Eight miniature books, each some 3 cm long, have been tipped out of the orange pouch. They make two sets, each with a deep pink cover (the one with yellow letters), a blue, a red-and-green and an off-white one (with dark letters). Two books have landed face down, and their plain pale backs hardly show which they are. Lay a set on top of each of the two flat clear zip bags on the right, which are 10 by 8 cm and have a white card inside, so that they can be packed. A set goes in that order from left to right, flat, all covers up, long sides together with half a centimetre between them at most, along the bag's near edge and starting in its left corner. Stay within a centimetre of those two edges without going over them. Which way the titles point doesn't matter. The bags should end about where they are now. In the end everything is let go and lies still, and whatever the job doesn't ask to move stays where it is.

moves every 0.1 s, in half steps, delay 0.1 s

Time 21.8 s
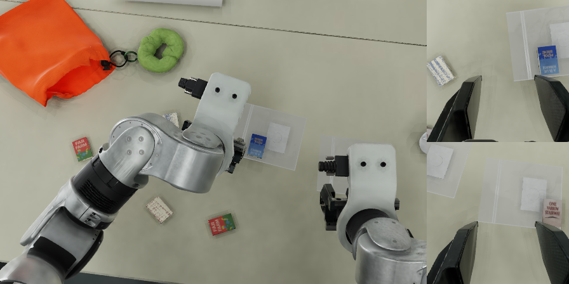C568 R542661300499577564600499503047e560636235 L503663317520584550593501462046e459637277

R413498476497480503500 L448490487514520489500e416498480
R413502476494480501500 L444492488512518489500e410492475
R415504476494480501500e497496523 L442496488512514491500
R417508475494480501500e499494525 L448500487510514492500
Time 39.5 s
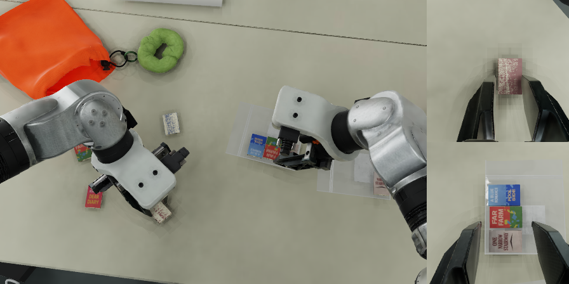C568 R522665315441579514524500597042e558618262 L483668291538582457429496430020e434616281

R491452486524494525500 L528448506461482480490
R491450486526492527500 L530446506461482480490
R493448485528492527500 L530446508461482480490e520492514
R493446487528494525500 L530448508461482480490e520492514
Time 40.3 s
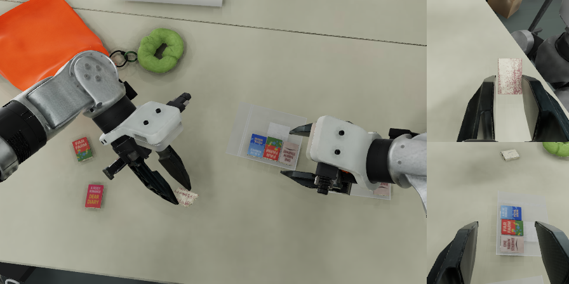C568 R523652308422556528521480596046e567619248 L493653292563545437442473423020e440617285

R500448482528494525500 L532454505459480480490
R500446484528494525500 L531454503459482480490
R502448481528494525500 L532454505459482480490
R504450481528496525500 L532454505459482480490
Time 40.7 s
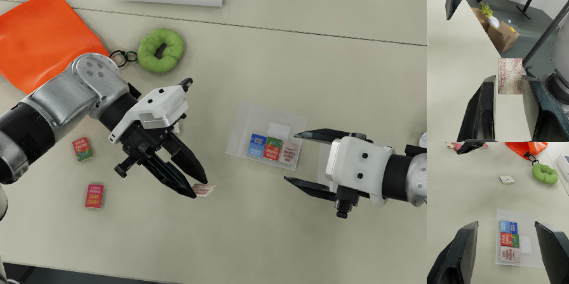C568 R523646304415541533521469593046e569620242 L499646292574523437449459424020e442620285

R505450478528496525500 L532454505459482480490
R505452478526496523500 L534454505461480480490e502502500
R505452478526496523500 L535454502461482480490e500504498
R508454480526496523500e494520481 L533456501459484480490
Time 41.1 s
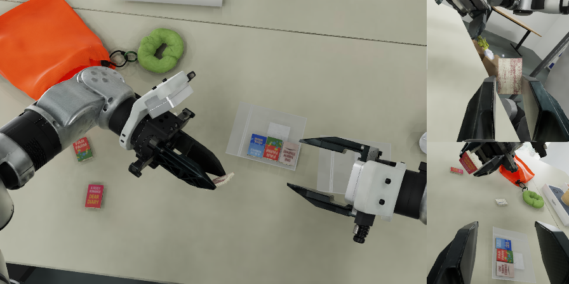C568 R523639300409524535523459588046e569622238 L504640293583500444453446430020e442622284

R508454480526496525500e492524481 L533456503459482480490
R508454480526498525500 L535454502459482480490
R507456478526498523500 L535452502461482480490
R505456478526496523500 L535452500460484478490
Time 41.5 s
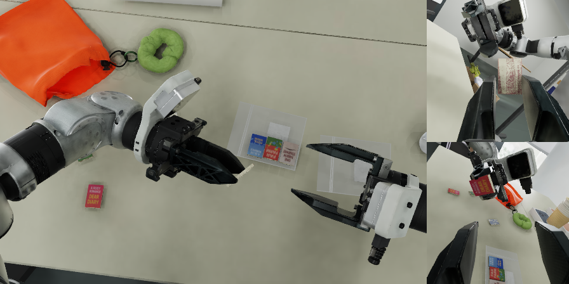C568 R524632296406506534527450582046e568626235 L510634294588480458456434439020e442624282

R504456479526496523500 L535452500460484478490
R504458479524498523500 L535452500460484478490
R496462482524498523500 L533450501460482478490e506542470
R489464488524496523500 L533450501460482478490e508550463
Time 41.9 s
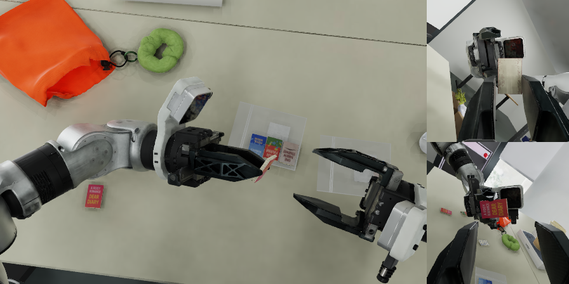C568 R524626292406489531532442575046e566629234 L516628294589462476455425452020e441629279

R492476492516498515500 L521458502478490484490
R499488496508500507500 L507468503494496491490
R504494499 L502482500
R502496500 L499486496
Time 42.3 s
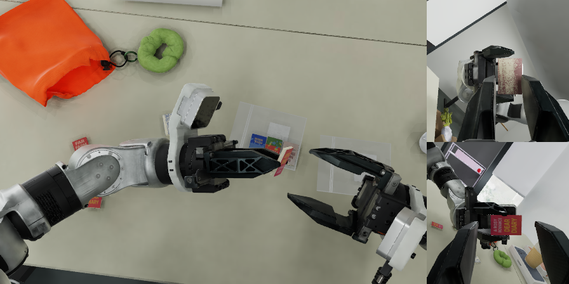C568 R522622291406480528535438571046e564631234 L520624295588454488453421459020e442634275

R502496500 L499488496
R502496500 L499488496
R502496500 L500492498
L500496500
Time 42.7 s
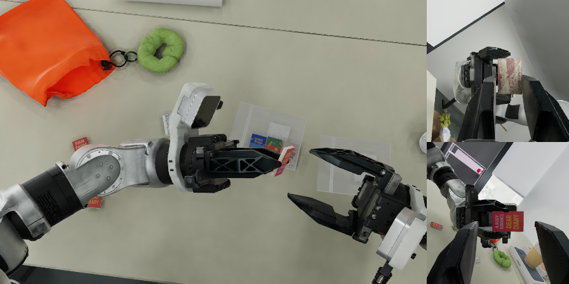C568 R522622291406479529535438571046e564631234 L520623295587453487452422459020e442634275

hold
hold
hold
R493502504
R488504509
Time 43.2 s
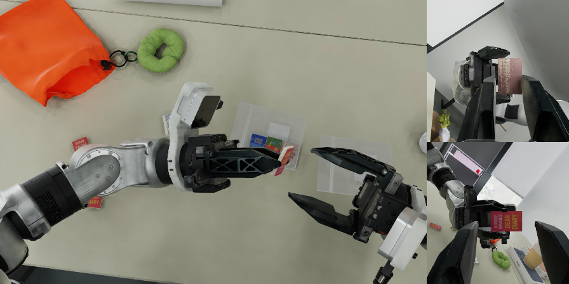C568 R522622291407479529536438570046e564631235 L519623295587453487452422460020e442634275

R482506512
R483508514
R485510514
R485510514
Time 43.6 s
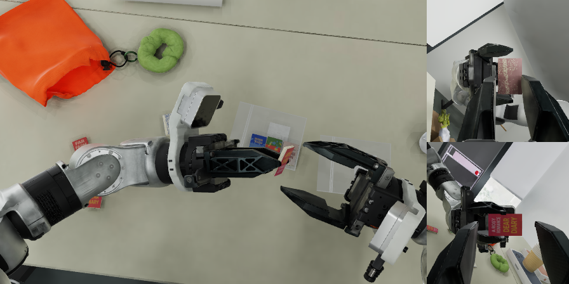C568 R520621293407478528536438570046e563632236 L519623295587453487452422459020e442634275

R484510512
R488510509
R493508506
R495506503
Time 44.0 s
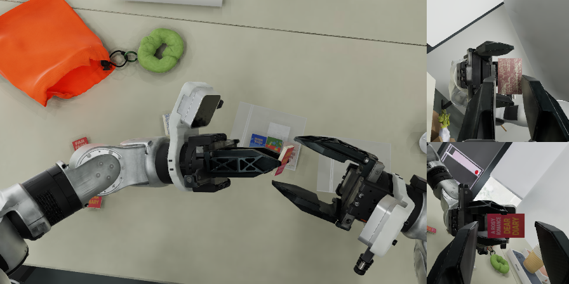C568 R518622294407478529536438570046e563633237 L519623295587453487452422459020e442634275

R497506503
R497506503
R497506503
R496504501
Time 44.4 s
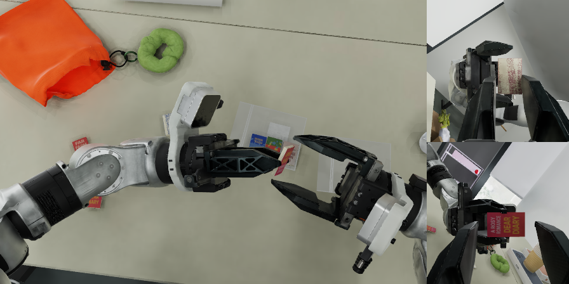C568 R518622294407478529536438570046e562633238 L520623295587453487452422459020e442634275

hold
hold
hold
hold
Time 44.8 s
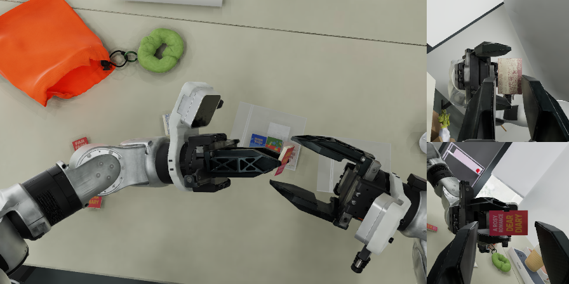C568 R518623295407479529535438570046e562633238 L520623295587453487452422459020e442634275

R500498500502500500476
R500498500502500500476
R500500500502500500487
R500502498500498500492
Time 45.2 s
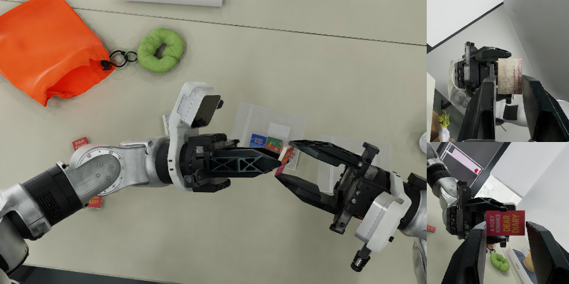C568 R518623295407479529536438570031e562633238 L519623295587453487452422460020e442634275

R500502498500498500492
R500500498500500500492
hold
hold
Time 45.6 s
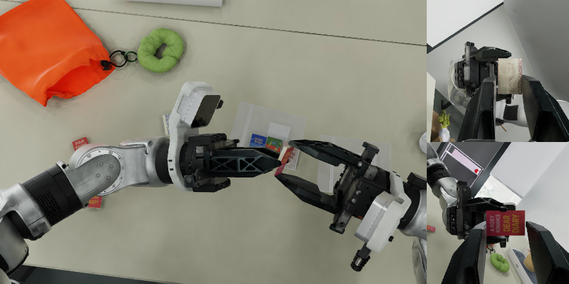C568 R518623295407478529536438570031e562633238 L519623295587453487452422460020e442634275

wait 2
L500500500500500500516
L500500500500500500516
L500500500500500500511
R503500503
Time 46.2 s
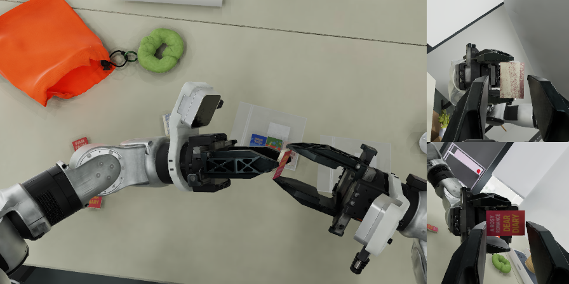C568 R517623294406479528535438570031e562633238 L520623295587453487452422459034e442634275

hold
hold
hold
R513498493 L489502506
R523496485 L477504515
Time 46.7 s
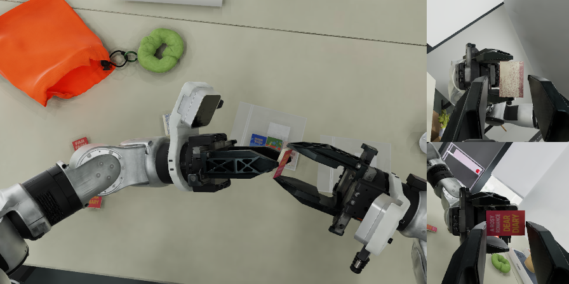C568 R518623294407479529535438570031e563633238 L519623295587452487452422459034e442634275

R528496486497500497490 L474510520497492507500
R522496489494500491490 L476514522495484515500e476510475
R521506495486500485490 L476516520493474522500e467516460
R522514497482502482490 L474518520496470528500
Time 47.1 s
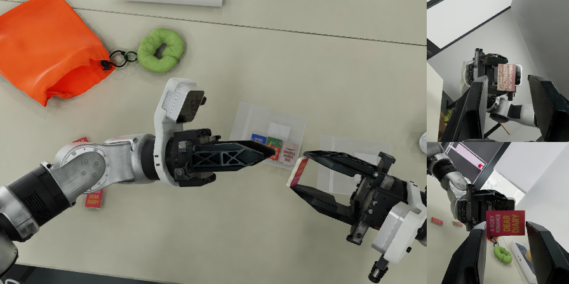C568 R522624292406485530533439572031e565630235 L515625298590457494459419459034e439634273

R523520501480502482490 L474516520497468531500
R523522503479502480490 L475514524496468529500
R522524507479502480490 L475516524494468530500e474506459
R521524510479504480490 L473520524494468530500e480512455
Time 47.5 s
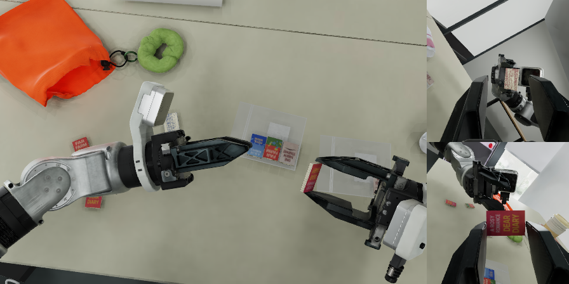C568 R526628292405501532526444579031e568625233 L511629302596476513484411456034e432634266

R519528510479504480490 L472522523497468533500
R519530510478504476490 L472522523500468535500
R517532513478504476490 L474524522498468535500
R519532512478504476490 L474524522497468533500e492506473
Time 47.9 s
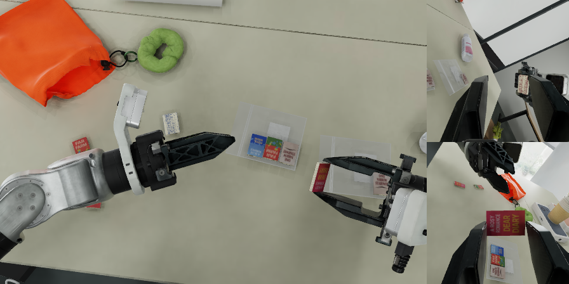C568 R529633294407517533521451585031e570621234 L506634306595496532511410458034e428635260

R517532513478502476490 L474528522498470535500e499510476
R519532512478504476490 L472530523498470537500
R519534512478504476490 L472532521498472539500
R519534512478504476490 L474534520496472540500
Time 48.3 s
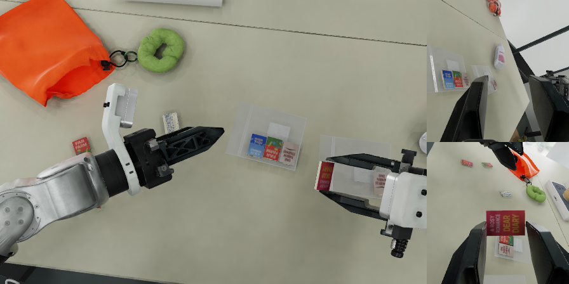C568 R531638296411533530516460590031e571618236 L502638310586516549536414465034e428636257

R518534515478504474490 L472536521496472540500
R520536514478506474490 L474538520495472542500e513512503
R520536514478506474490 L475538518495474542500e518514508
R520534514478506474490 L475538518495476542500
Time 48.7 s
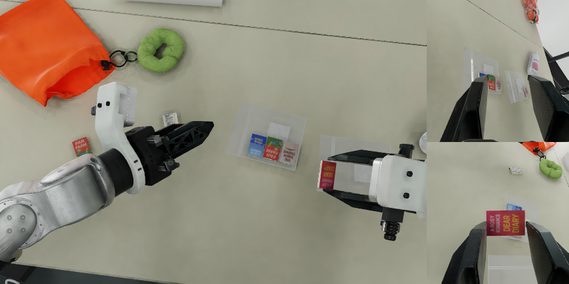C568 R533644298417550526512469594031e571616239 L498644314570536561561424475034e429636258

R518534515478506476490 L472540521493476543500
R516534515478506476490 L475542516491478543500
R516534515478506476490 L475544516489476543500
R518534515478504474490 L473548518487476544500
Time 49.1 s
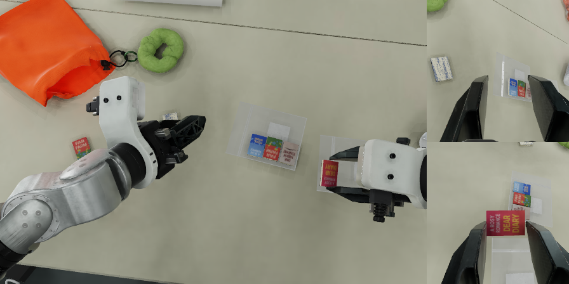C568 R535650300426564521510480597031e571615243 L495649318550553568580441487034e433637263

R518536515478504474490 L473550518487476542500
R518536515478506474490 L471550517485476544500e542512523
R518536515478506476490 L473550516485476544500e548512522
R519534512478506476490 L473548516485476544500
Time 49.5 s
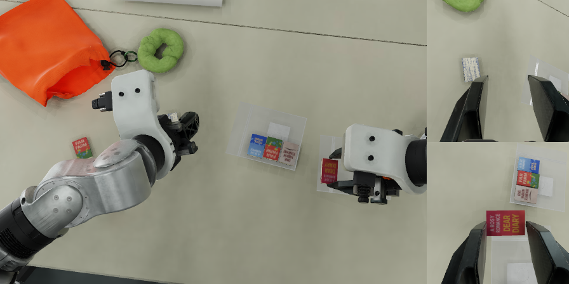C568 R537656303436576513509491599031e568615249 L491656322527568568592461503034e439638268

R517530513480506476490 L471546517487476542500
R516526509483506477490 L476544511487480536500
R514522509486504483490 L477536509488484529500
R512512508492504490490 L482524504492490520500
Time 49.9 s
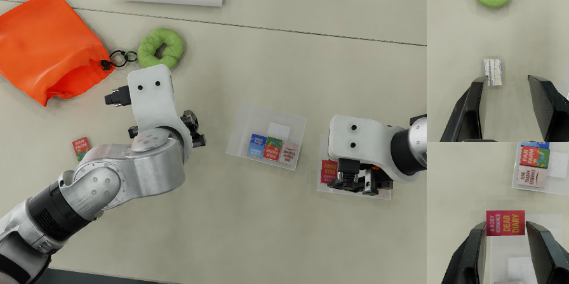C568 R538662304446584505511501599031e566615255 L488663324503577564597482517034e447639273

R510510506496504493490 L488520503495490515500
R507508505 L490518502495490515500
R506510507 L491518506496490517500
R506512507 L489518506496490517500
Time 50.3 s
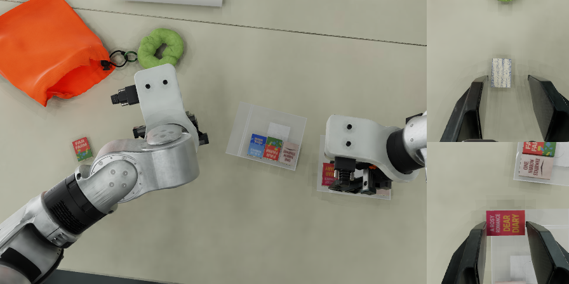C568 R539665304449586502512504599031e564616256 L487666325493579560597491523034e450638275

R505514505 L491520504496490517500
R505510503 L492520500495492513500
R505504503 L494520493493496508500
R503500505 L495512495
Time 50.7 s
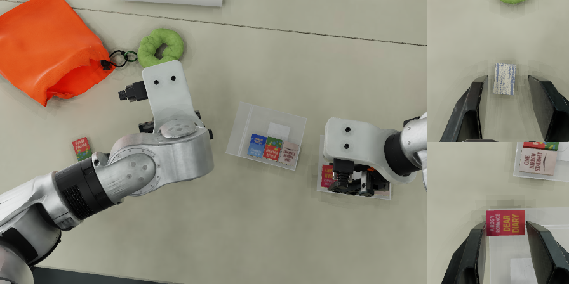C568 R539667304449586503512504599031e564617256 L486668326484580558596499527034e450633279

R503500505 L494502499
R503498503 L492500502
R503496503 L495500503
R503496503
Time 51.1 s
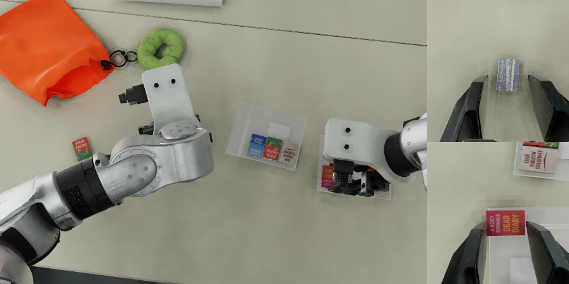C568 R539667304449586502512504599031e563617257 L486669325484581557596500528034e450633279

R501496504
R501496504
hold
hold
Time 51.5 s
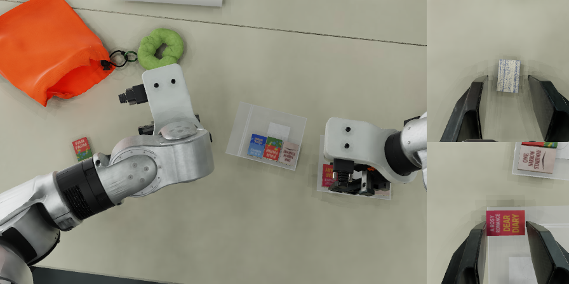C568 R539667305450586503512504599031e563617257 L486669326483580557596501528034e450633279

hold
R500502502 L500508502500504500500
R501504504 L500514502500508500500
R501506504502498502490 L500518502500512500500
R501506504 L500520500500512500500
R501504504 L500518498498510500500
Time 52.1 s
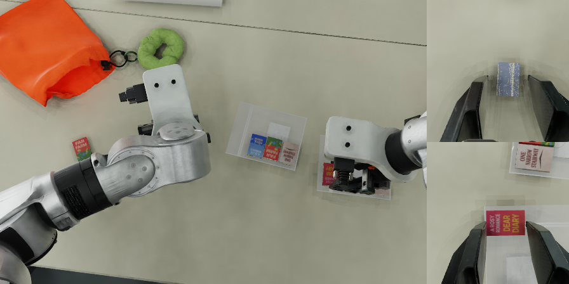C568 R540668305450586503512503599031e563617257 L486670326485580559597500524034e449633279

R500508502 L500514498498506500496e502514489
R498510500 L499510496e506516489
R498508498 L500504498500500500478
R500506498 L499504496498500500480
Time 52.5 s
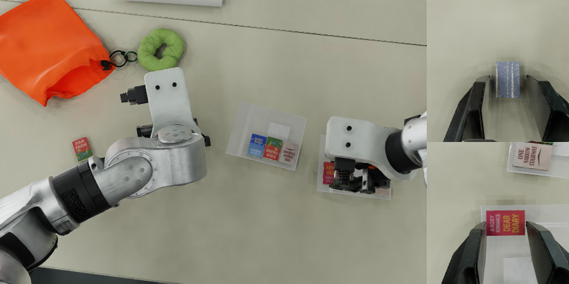C568 R540668306449586504512503599031e562617258 L486672327488579559598500520027e449635278

R499506496 L499504496498500500490
R499506496 L499504496498500500492
R497506497 L501504496498500500492
R499506496 L499504496498500500492
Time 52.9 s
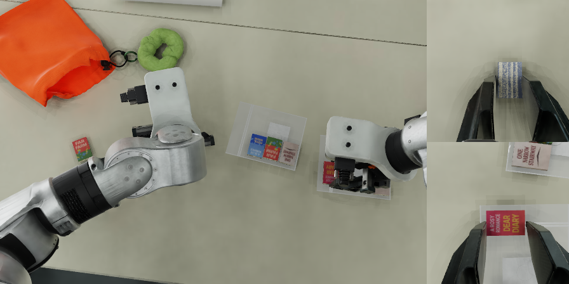C568 R540668306449586504512502599031e562617258 L486672327487579559598501520020e449635278

R499504496 L500504498
R499504496 L500504498
L500504498
L500504498
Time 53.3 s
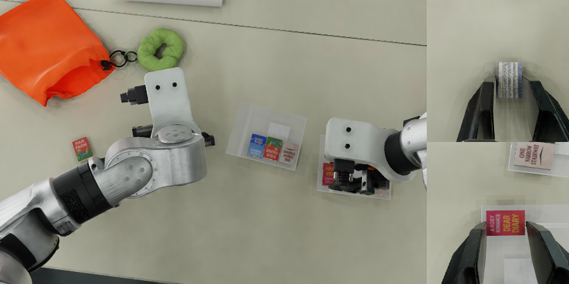C568 R540669306449586504512503599031e562618258 L486672327487580559598501520020e450635278

L500504498
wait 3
R500500500498500498514
R500498500500500498511
R500484502500500500507 L500488498
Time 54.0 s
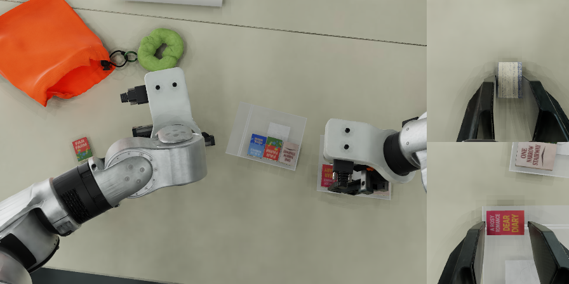C568 R540669305449586503512503599037e562618258 L486672327487580559598501520020e449635278

R500470502 L500474498
R500466502505500505500 L502470498502506489490
R494466501510500510500 L506468501505510478490
R489464498514498517507 L512468499507516468490e467508479
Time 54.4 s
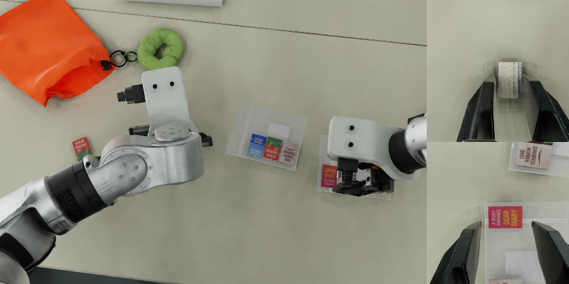C568 R541666305450586504511502599041e564616256 L485670325489581558598499519020e448635277

R487462495517498521506 L518466496506522462490e463510473
R485458495522498524500 L516460499509522459490
R483456496522496524500 L516456499511522459490
R483454496524496523500 L521458495509524457490
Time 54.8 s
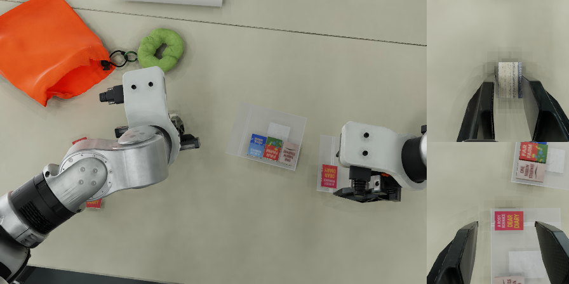C568 R540661303441580511511495599046e567616251 L486667324513579560597478508020e441636272

R485454495524498523500 L521460493509524457490
R487456495522498524500 L521460493509524457490e475506469
R485454495522496524500 L521460491509524457490e482510467
R486454493524498523500 L517458494509522457490
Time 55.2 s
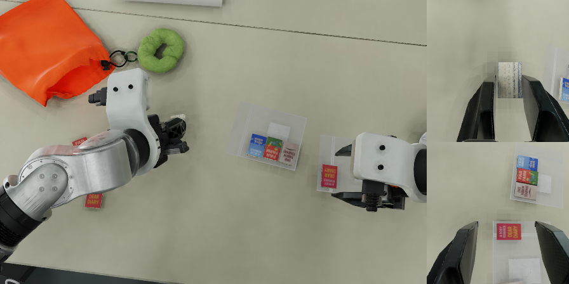C568 R538655301432571519511485598046e570616245 L490662322540571558589454494020e434636267

R486454493524498523500 L515458495509522459490
R486454493524498523500 L515460493509522459490
R486454493524498523500 L514464491507522459490
R488456490523498522500 L514466491508522461490e502512483
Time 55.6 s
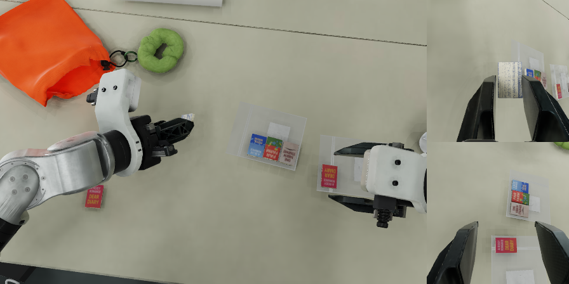C568 R536649299423559525512475596046e571616241 L493657319564555553573434481020e432636263

R488454490523498522500 L514466491508520461490e509516486
R488454490524498523500 L514466489508520461490
R488456490522498524500 L512468487508522461490
R488456490524498523500 L517466484505522460490
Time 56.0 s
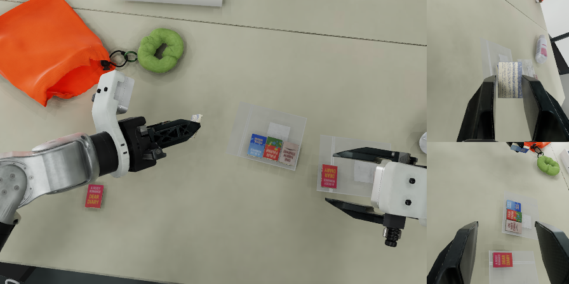C568 R534643297417546531515465593046e572616236 L496652317582536545552420470020e432638260

R490456490523500522500 L518468482505522460490
R490456490523500522500 L520466481505522460490
R488456490521500522500 L522466481505522460490e520512506
R487456488522498524500 L526464478505522460490e524514507
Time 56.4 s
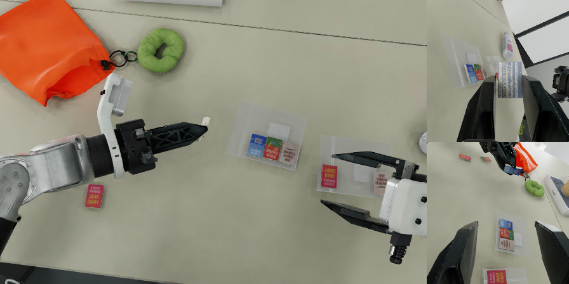C568 R532637295412532535519457588046e572618233 L500647314593513534526411463020e434639260

R485458489522498524500 L525462476508522461490
R487458488524498523500 L524458478508522461490
R487460488523500522500 L529458473507524459490
R485460489521500522500 L532456470507524459490
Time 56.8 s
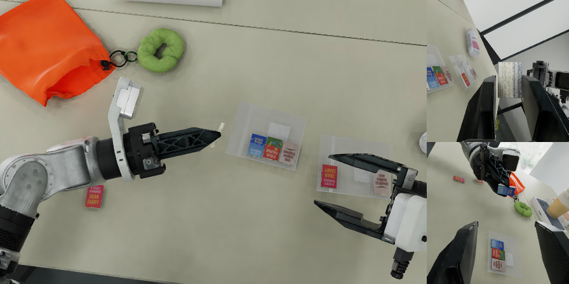C568 R529632293408516536524449583046e571620231 L504641309597489521499409458020e438641262

R483460489521500522500 L534456468507522459490
R482462492521498522500 L541450462506522462490
R484466493519498520500 L541450462506522464490
R489476494514500515500 L530460471507516474490
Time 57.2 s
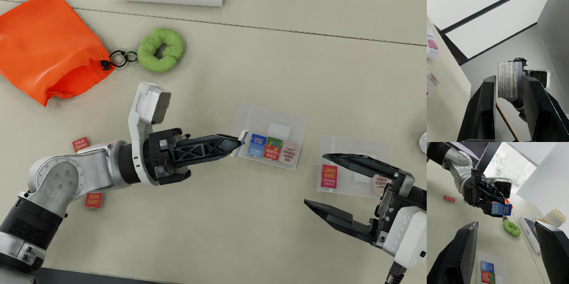C568 R526626291407501536529442576046e570622230 L511633304594466508472414458020e443643263

R491484498509500512500 L525468476504510483490
R491490498508500508500 L524468478503508487490
R492492500508500507500 L523466476505508487490
R494494499505500505500 L520468479503508487490
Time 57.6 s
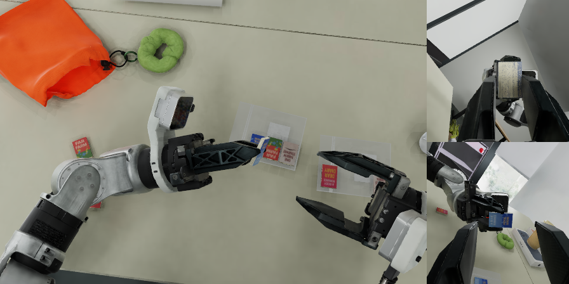C568 R524623291407492536533440573046e569625230 L515629300590456503461418459020e447645264

R496494501505500505500 L517470482504506489490
R496496501503500505500 L515474484504506491490
R496496501 L513474485504506491490
R498498500503500503500 L513476485504506491490
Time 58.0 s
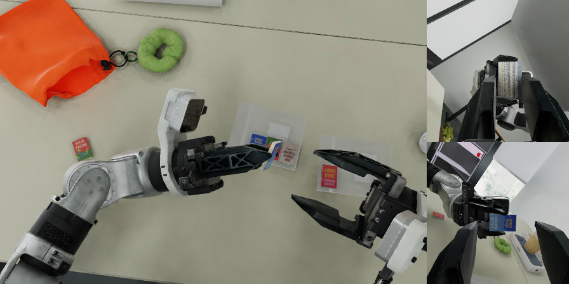C568 R523622291407489536535439572046e568626230 L518626298588452500457420459020e449645263

R496498499 L513476485504506491490
R498498498503500503500 L511478485502506491490
L508480488503504493490
L504484491503504495490
